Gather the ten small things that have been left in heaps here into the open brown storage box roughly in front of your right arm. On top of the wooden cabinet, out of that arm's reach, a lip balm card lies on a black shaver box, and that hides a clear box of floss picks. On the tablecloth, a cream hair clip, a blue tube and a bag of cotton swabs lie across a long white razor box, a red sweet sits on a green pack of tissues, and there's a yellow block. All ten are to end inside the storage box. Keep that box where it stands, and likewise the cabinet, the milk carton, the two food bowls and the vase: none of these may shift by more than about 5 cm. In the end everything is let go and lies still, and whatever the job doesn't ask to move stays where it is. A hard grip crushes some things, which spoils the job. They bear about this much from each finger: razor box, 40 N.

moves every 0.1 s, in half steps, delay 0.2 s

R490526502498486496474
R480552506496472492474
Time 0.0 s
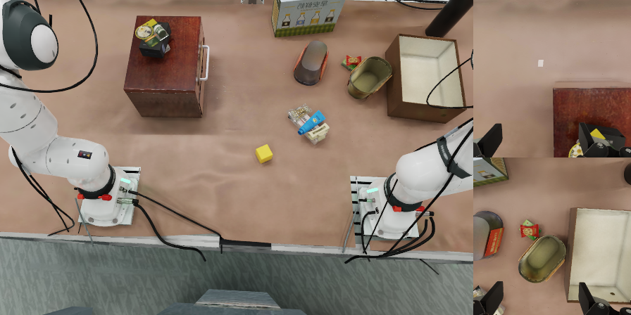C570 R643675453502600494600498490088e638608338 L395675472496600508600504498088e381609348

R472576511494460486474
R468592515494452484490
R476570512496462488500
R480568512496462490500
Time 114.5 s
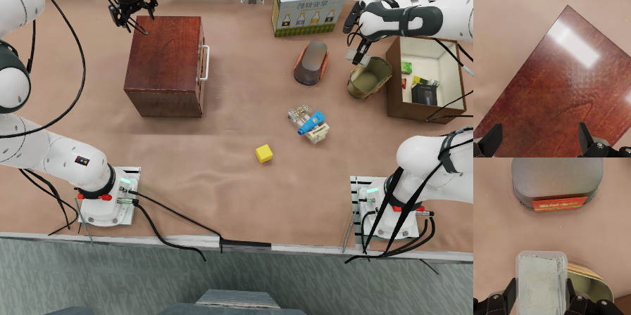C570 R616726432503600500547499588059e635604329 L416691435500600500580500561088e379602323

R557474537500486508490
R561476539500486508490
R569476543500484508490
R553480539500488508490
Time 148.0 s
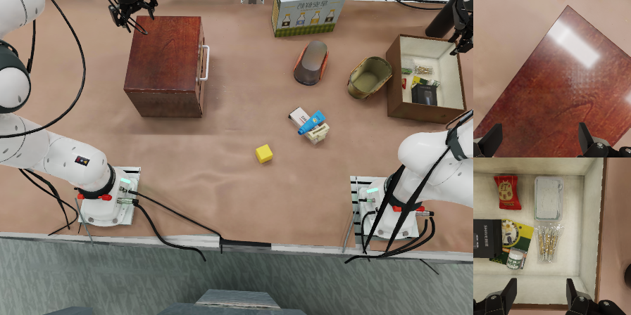C570 R712732449499600500514500599062e666619348 L416691435500600500580500561088e379602323

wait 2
R490500498500498498500e494496498
R460500503500496498500e482492498
R416498508500490498500e464484497
R362498508498486496500e440472491
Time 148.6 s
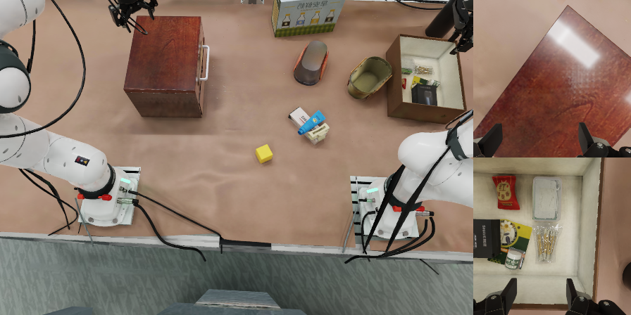C570 R711732450499600500514500599062e665619349 L416691435500600500580500561088e379602323

R310496499498482494500e418462481
R270492482500478492500e397448464
R241488457500476492500e385438444
R229486425502474492500e381434422
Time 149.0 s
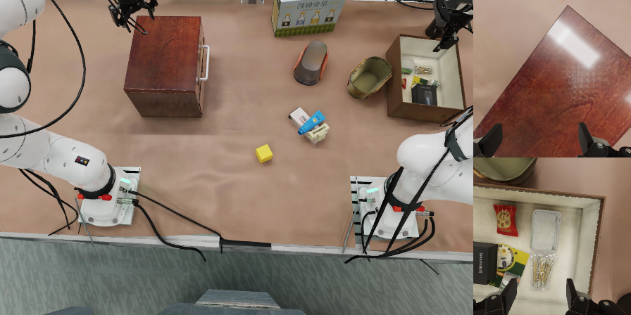C570 R687734455499600498503502600062e658617349 L416691435500600500580500561088e379602323

R315484425502484492500e413446426
R318486403504484492500e420446411
R314492381504482494500e428448397
R285500350506476494500e430450379
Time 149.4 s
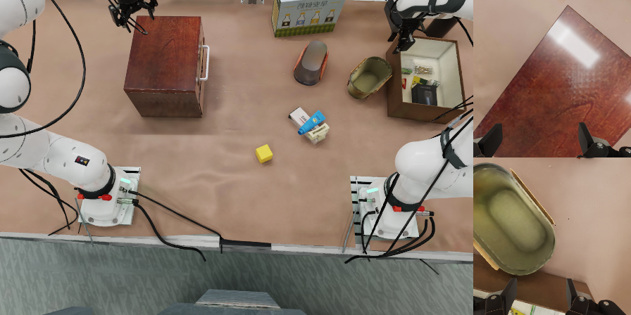C570 R648733448501600497489503599062e643611344 L416691435500600500580500561088e379602323

R340498375506484496500e450460397
R339498351508482496500e464460383
R353498333508480500500e482464372
R348506303506476502500e496466362
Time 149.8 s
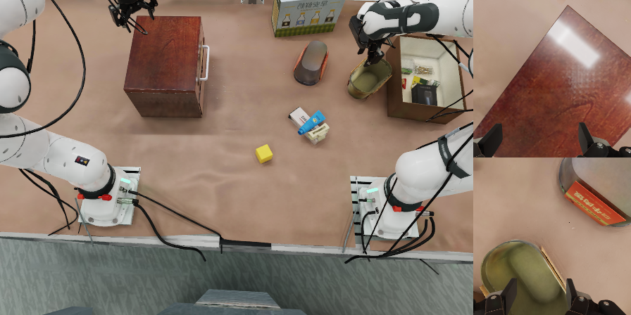C570 R617735432503600497476503597062e634606333 L416691435500600500580500561088e379602323

R354510281506474502500e511470356
R374512272506474502500e531476357
R406514282506478504500e550482367
R436514299506480506500e564488383
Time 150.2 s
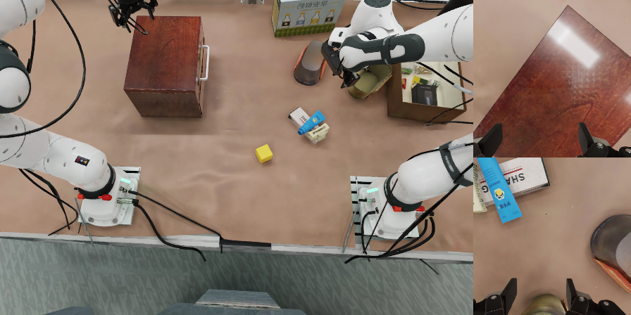C570 R591738404504600497461504592062e632603320 L416691435500600500580500561088e379602323

R463514325506484508500e570494399
R481512352506486508500e571498417
R494510384504490508500e567500433
R503504418504496508500e555502449
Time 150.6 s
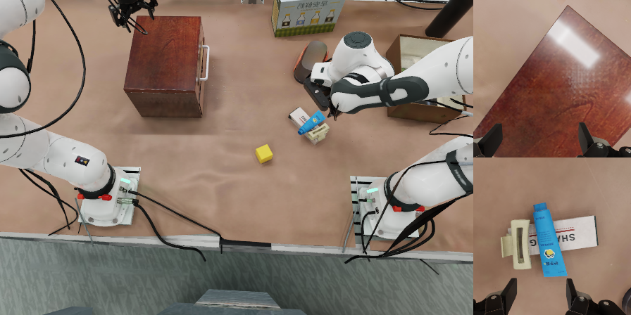C570 R580741377503600498450503586062e636601308 L416691435500600500580500561088e379602323

R507500452504500508500e543502463
R510496474504504506500
R510496484504504506500
R508496486504504504500
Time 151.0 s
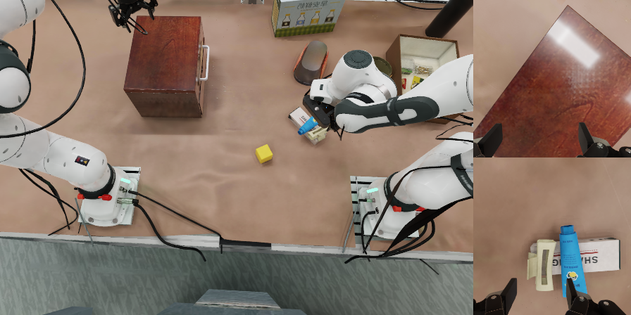C570 R579742369502600499446502584062e640601303 L416691435500600500580500561088e379602323

R506496486504504504500
R506496486504504504500
R506496486502504504500
R506494490
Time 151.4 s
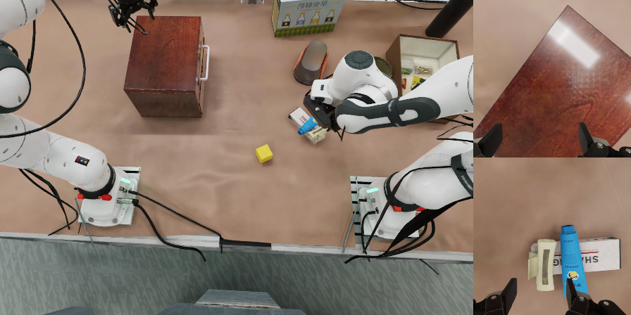C570 R579742369501600499447502585062e641601302 L416691435500600500580500561088e379602323

R504494494
R502496498
hold
hold
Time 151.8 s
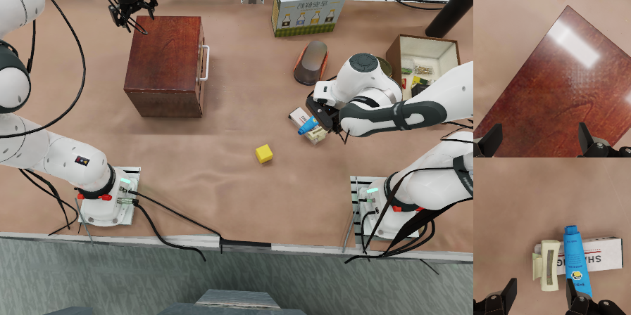C570 R580741367500600500448500585062e643601301 L416691435500600500580500561088e379602323

R498504502
R498504502
R498504502
R498504502
R498504502
R498504502
R498504502
R498504502
R498504502
R498502504
R498500504
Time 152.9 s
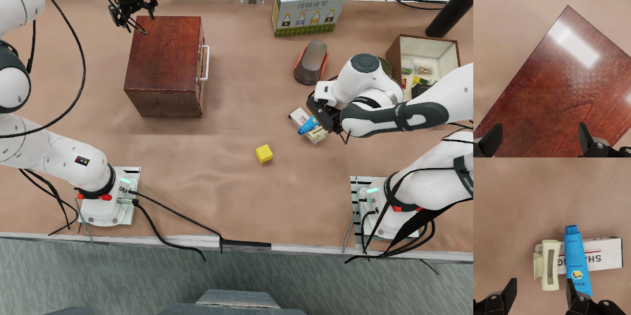C570 R580742367500600500448500586062e644601300 L416691435500600500580500561088e379602323

R496500504
R498500504
hold
hold
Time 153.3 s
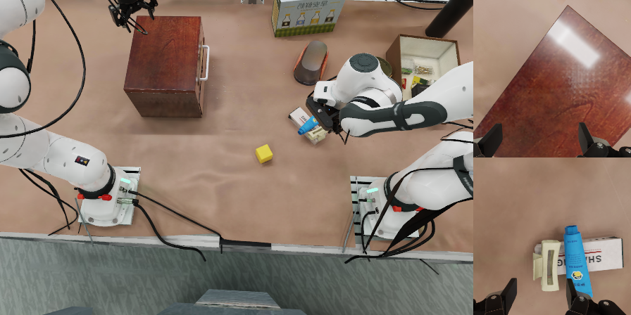C570 R580742367500600500448500586062e643601301 L416691435500600500580500561088e379602323

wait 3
R506520492
R510540486
R510560486
R510570486
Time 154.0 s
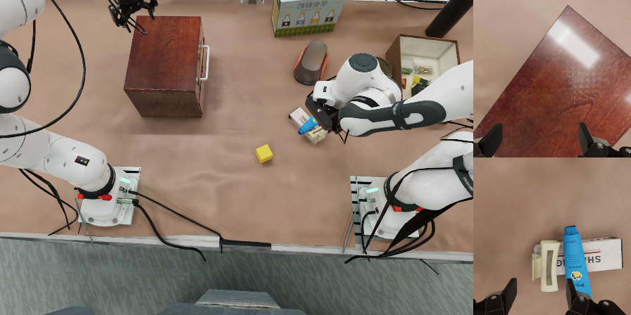C570 R580743367500600500448500586062e642601303 L416691435500600500580500561088e379602323

R508562488
R504554492
R502544494
R502536496
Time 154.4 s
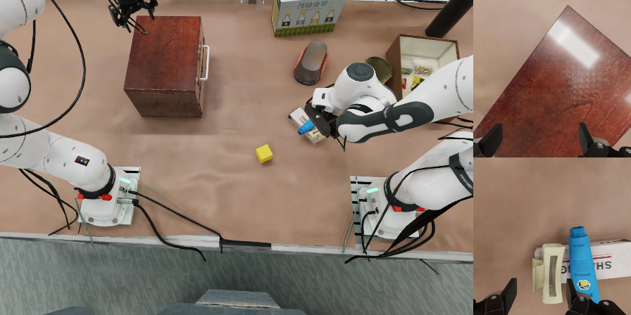C570 R581752366500600499448501585062e636601308 L416691435500600500580500561088e379602323

R502530496
R502526498
R502520498
R500520500
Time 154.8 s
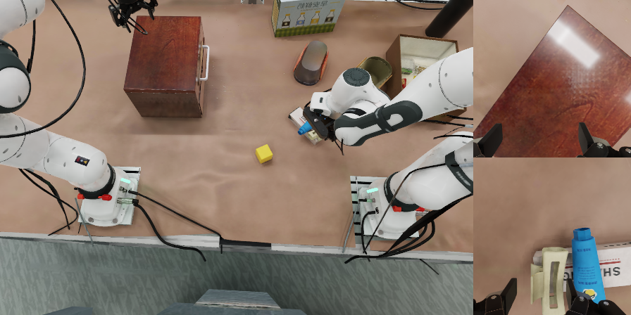C570 R581757366500600499448501586062e632602313 L416691435500600500580500561088e379602323

R498518500
R498516502
R498512502
R500506502
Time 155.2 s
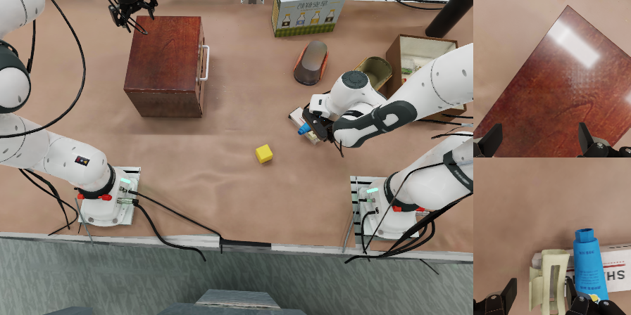C570 R581759366500600499448501586062e630602315 L416691435500600500580500561088e379602323

R500504500
hold
hold
R500500500502500500460
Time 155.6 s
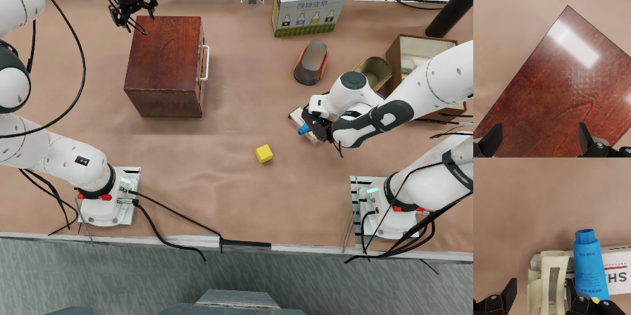C570 R581760366500600499448501586062e628602317 L416691435500600500580500561088e379602323

R500500500502500500460
R502500498502500500460
R504500498502498500460
R504500498502498500460
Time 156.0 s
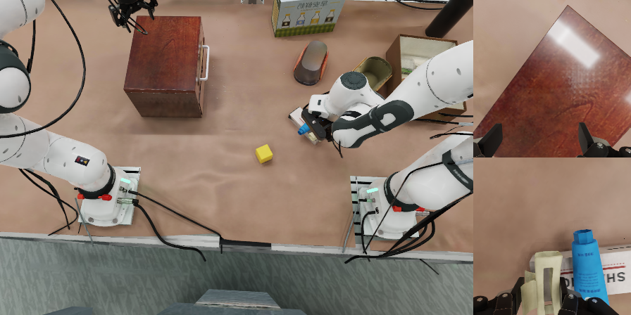C570 R580760366500600499449500586041e628602316 L416691435500600500580500561088e379602323

R506502500500500500460
R506502500500500500460
R506500500
R504500498
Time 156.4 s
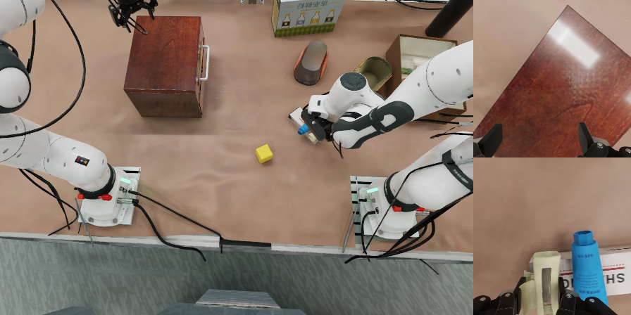C570 R580760366500600500448500586041e629602316 L416691435500600500580500561088e379602323

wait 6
R504468500500502500490
R508434502500504500490
R530396517500510500490
R549362533502514500490
R573356555502518502490
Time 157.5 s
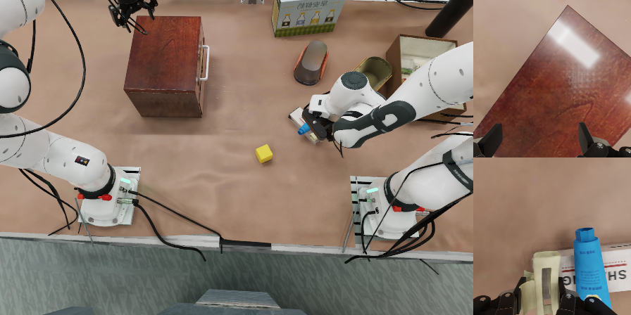C570 R582757366501600499450502586041e633602312 L416691435500600500580500561088e379602323

R591362566504518504490
R593390566502514504490
R587416558502512504490
R575434553500510504490
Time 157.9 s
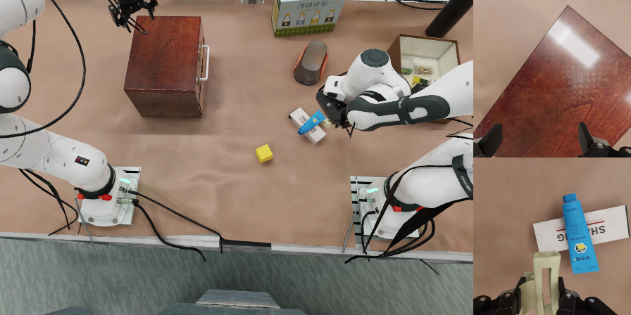C570 R595740375501600500458501591041e645602298 L416691435500600500580500561088e379602323

R551452539500506502490
R551456541498506502490
R555456547498506502490
R565452553498508502490
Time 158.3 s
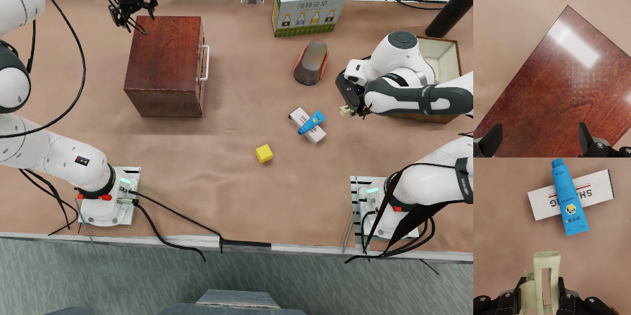C570 R605734381501600501464500593041e650603291 L416691435500600500580500561088e379602323

R555456545498506502490
R557456547498506502490
R561458549498506502490
R569458555498508502490
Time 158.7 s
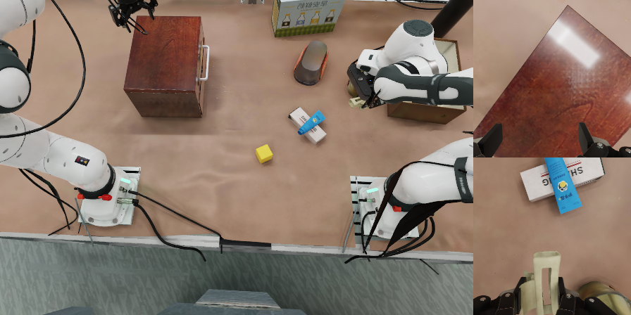C570 R615731387501600500468500595041e650603291 L416691435500600500580500561088e379602323

R557462547498506502490
R561466549498506500490
R563470553498506500490
R571470559496508500490
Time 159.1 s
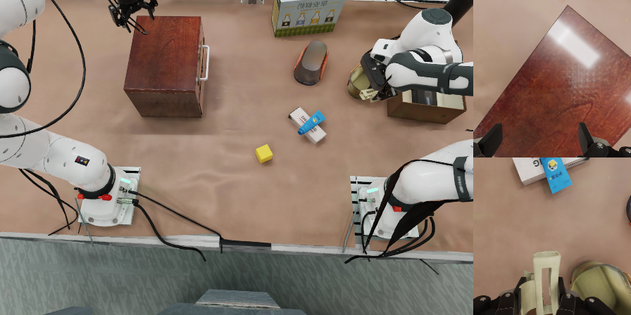C570 R624727393500600501473499596041e651603291 L416691435500600500580500561088e379602323

R559476551496506500490
R565478555496506498490
R567480559496506498490
R577480563494508498490
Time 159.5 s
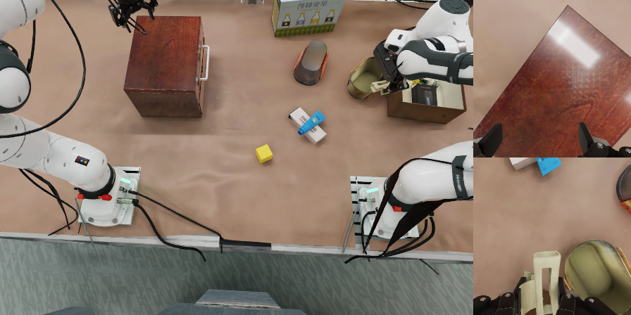C570 R634724399499600502477497597041e650603293 L416691435500600500580500561088e379602323

R565482555494506498490
R567482557494506498490
R569482559494508498490
R575482563494508500490
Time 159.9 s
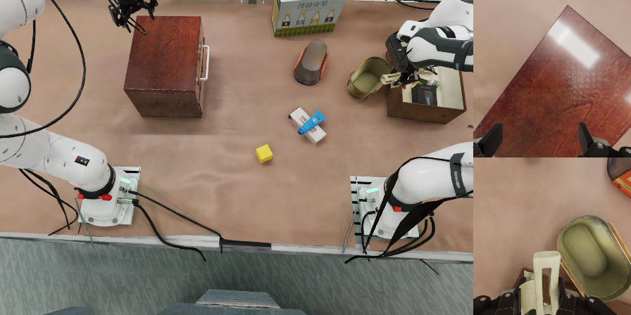C570 R644722406500600502482498598041e649602297 L416691435500600500580500561088e379602323

R563484555494506500490
R565484557496508502490
R563484559496508502490
R569484565496510504490
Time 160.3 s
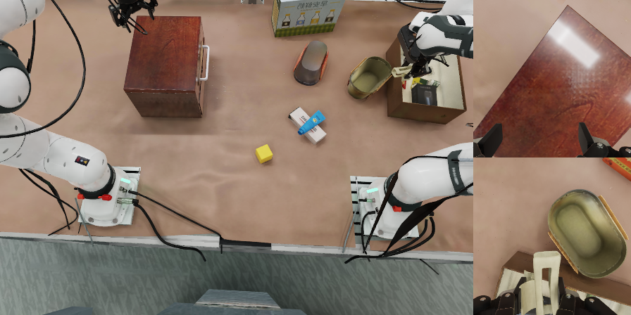C570 R655721412501600502486498599041e648602304 L416691435500600500580500561088e379602323

R555486557496508504490
R557488559494508504490
R561490561494508504490
R569488567496510504490
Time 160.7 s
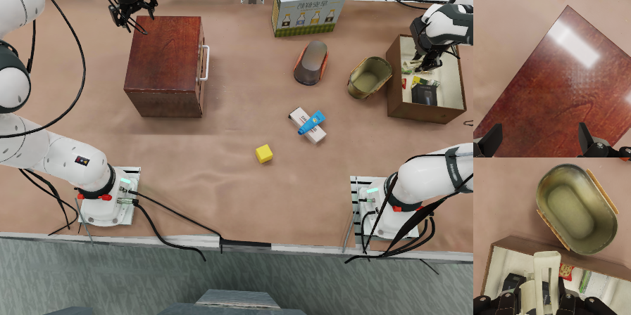C570 R665719418502600502491498600041e647602310 L416691435500600500580500561088e379602323

R557490559496508504490
R559492561496508504490
R559494565496508504490
R569494571496508504490
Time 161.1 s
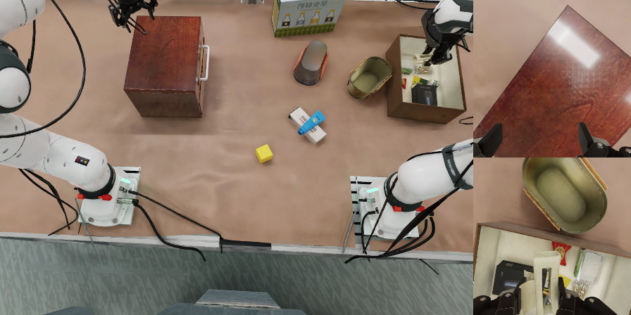C570 R675719425502600502496498600040e646603319 L416691435500600500580500561088e379602323

R557494561496506502490
R559498565496508502490
R559502567496508504490
R567504573498508504490
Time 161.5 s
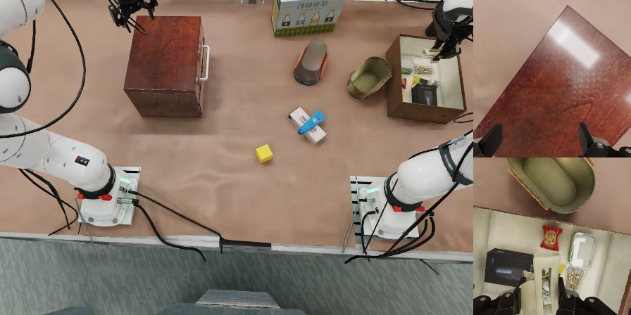C570 R685720431502600501500499600040e645605328 L416691435500600500580500561088e379602323

R557502563498506504490
R557512565498506502490
R555520567498508502490
R559526573498508504490
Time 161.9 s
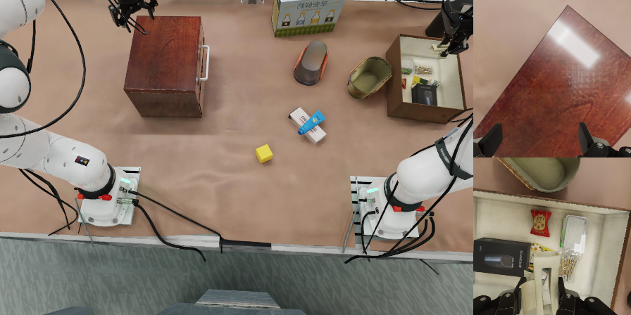C570 R695722437501600500505499600040e644608339 L416691435500600500580500561088e379602323

R547520563498506504490
R541536559500506504490
R529552557500506504490
R525564558502506504490
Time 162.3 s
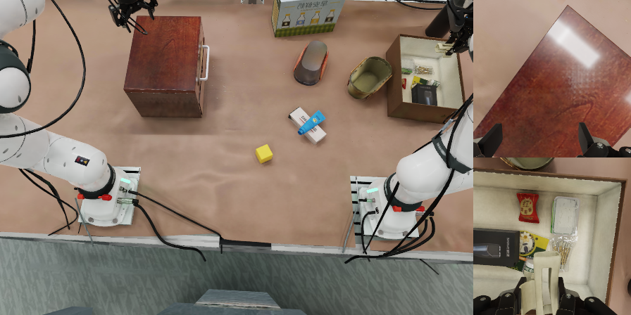C570 R704727442502600499511500599040e645614349 L416691435500600500580500561088e379602323

R517550554
R509558548
R501564542
R495572538504498502490
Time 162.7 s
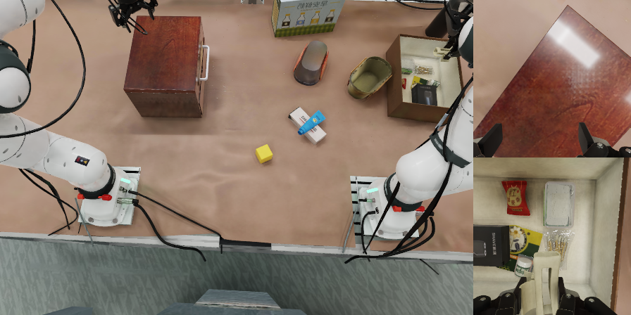C570 R708738445501600498515502599040e646620357 L416691435500600500580500561088e379602323

R493558536
R493554534
R493544536506498502490
R493538536506498504490
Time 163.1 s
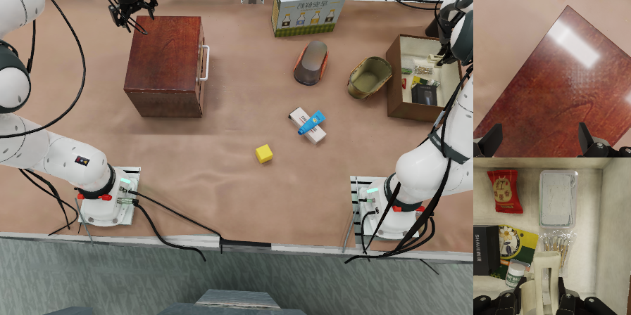C570 R708749445501600497515503599040e646624362 L416691435500600500580500561088e379602323

R495530534506498504490
R495524534506498502490
R495518536506496502490
R493514536506496502490
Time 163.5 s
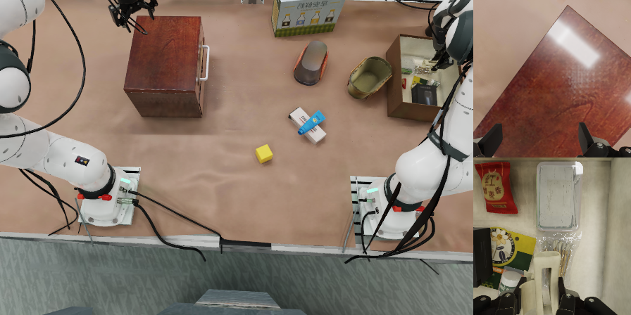C570 R708756445501600497516503599040e647627365 L416691435500600500580500561088e379602323

R493508536506496504490
R493506534506498502490
R493506530508498502490
R491506528508498502490
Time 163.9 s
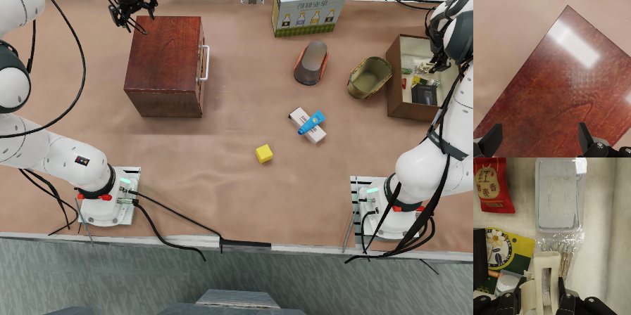C570 R708759445501600497516503599040e647629366 L416691435500600500580500561088e379602323

R488502526506496504490
R488500524506496504490
R490496524506496504490
R490492526506498502490
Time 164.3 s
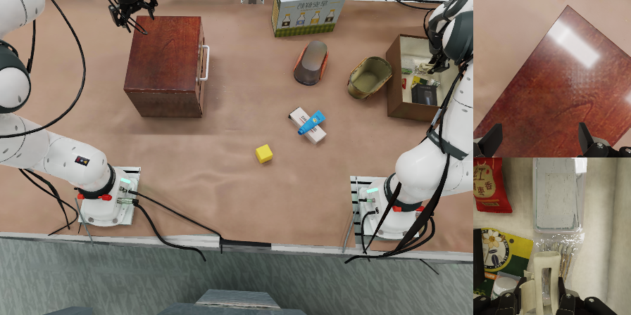C570 R708761445501600497516503599040e647630367 L416691435500600500580500561088e379602323

R490492526506498502490
R490492526506498502490
R490492524
R492492518
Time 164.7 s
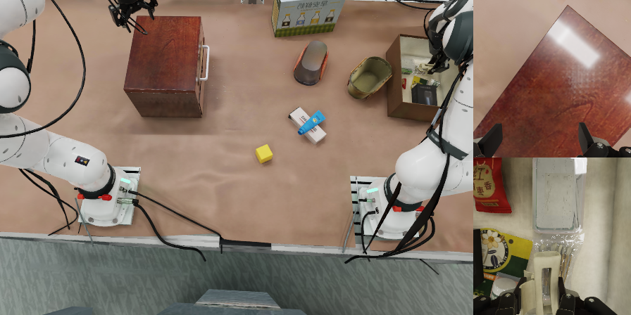C570 R708761446500600499515501599040e647630367 L416691435500600500580500561088e379602323

R496496514
R498498506
hold
R504502498
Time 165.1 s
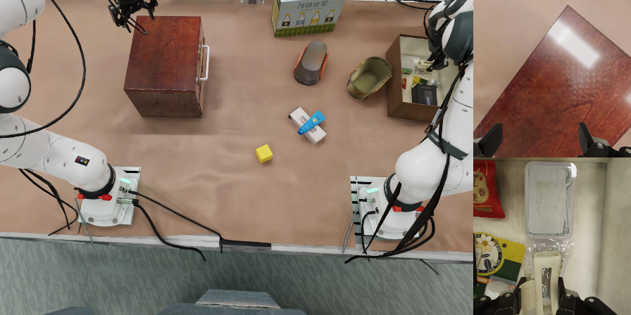C570 R706760449500600501514499599040e647630367 L416691435500600500580500561088e379602323

R504502496
R504502498
hold
hold
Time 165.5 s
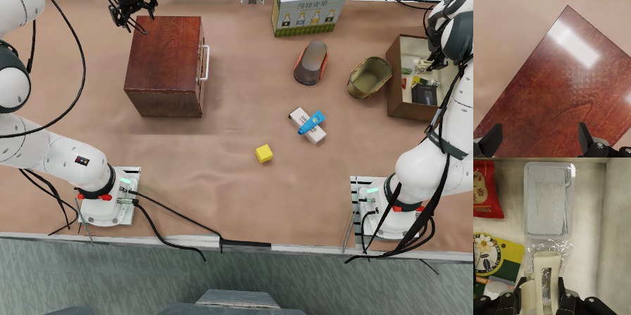C570 R707760448500600500515500599040e647630367 L416691435500600500580500561088e379602323

hold
hold
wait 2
R498498498500500502518
R500498498500500502518
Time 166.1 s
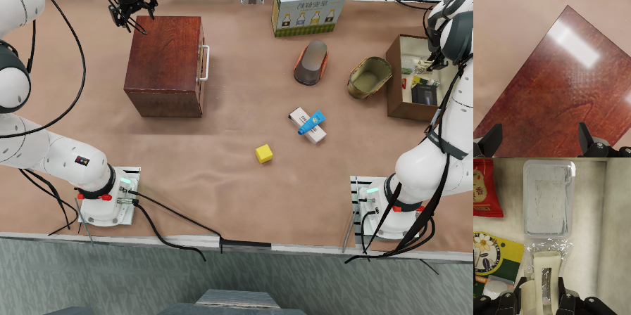C570 R707760449500600500514500599040e647630367 L416691435500600500580500561088e379602323

R500498498500500500518
R500498498500500500513
hold
hold
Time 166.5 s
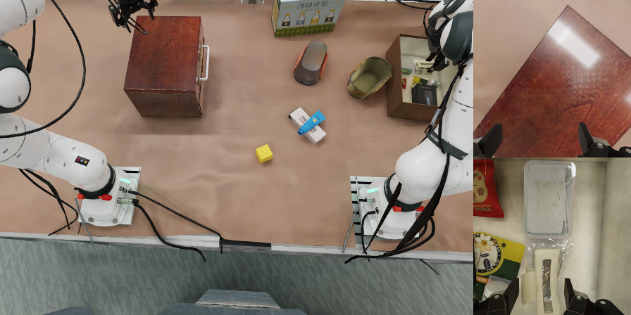C570 R707760448500600500515500599058e647630367 L416691435500600500580500561088e379602323

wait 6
R498466498
R498434498500498500500
R476396484500494500500
R453368471500490500500
R429382457500490500500
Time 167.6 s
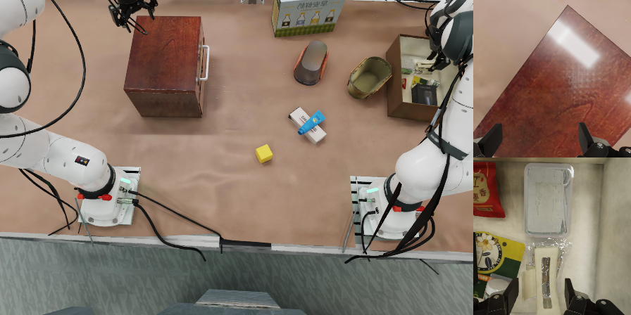C570 R707755449500600500514500599058e646627364 L416691435500600500580500561088e379602323

R413408444500494500500
R407436434498496500500
R429464441
R431474441498498498524
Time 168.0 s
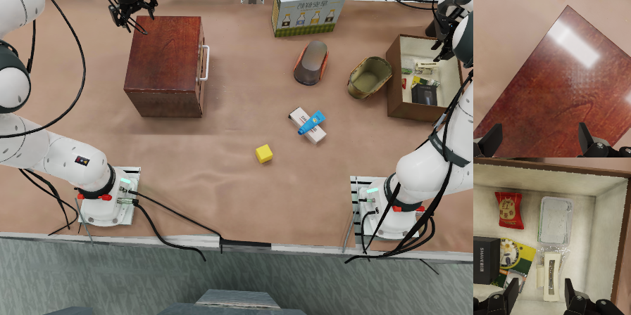C570 R697739446499600501507499600058e643618355 L416691435500600500580500561088e379602323

R431480441500496496524
R425478439500496496524
R435480451502498496511
R431480451504498498500
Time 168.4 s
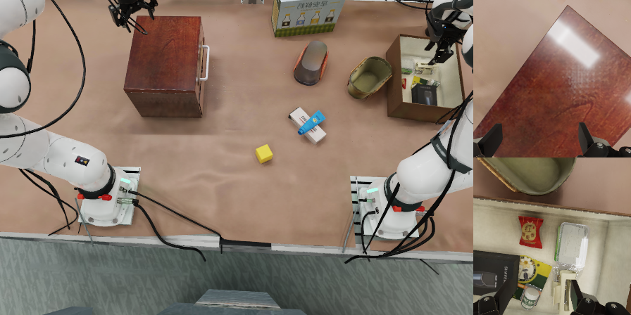C570 R687736439499600498504502600082e641612346 L416691435500600500580500561088e379602323

R429482451504496498500
R423484445504496496500
R435488455506498496500
R429488455506498498500
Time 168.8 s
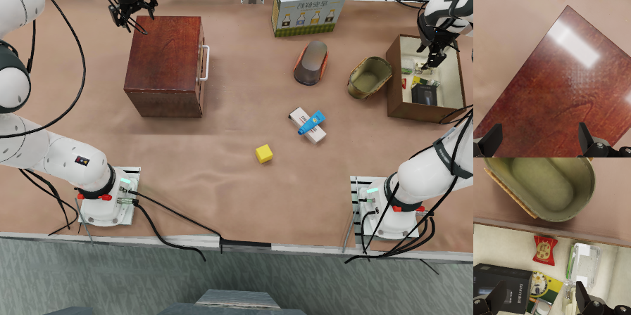C570 R676734432499600497501503600082e641608337 L416691435500600500580500561088e379602323

R423490453506496498500
R417490449506496498500
R429492459506496498500
R427492459506496498500
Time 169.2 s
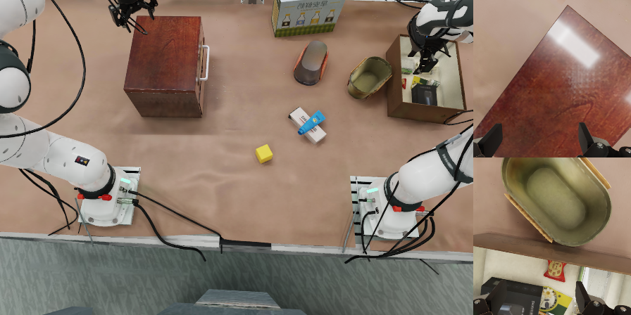C570 R666734426499600497498503600082e642605330 L416691435500600500580500561088e379602323

R425494457506496498500
R417494453506496498500
R431494461508498498500
R429494459508496498500
